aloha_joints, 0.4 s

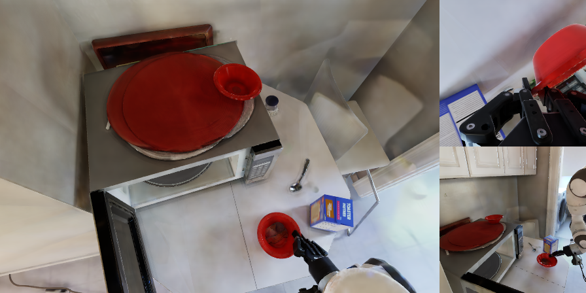R joints 21 29 -49 -157 132 112 -121, 420 -141 65, 79 21 -57, 12 86 49, 18. Camera 344 131 923, 45 -3 -89, -7 -100 0
[0.368, 0.509, -0.864, -2.741, 2.299, 1.960, -2.112, 0.20]

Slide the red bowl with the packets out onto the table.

[0.326, 0.599, -0.813, -2.713, 2.378, 1.905, -2.141, 0.00]
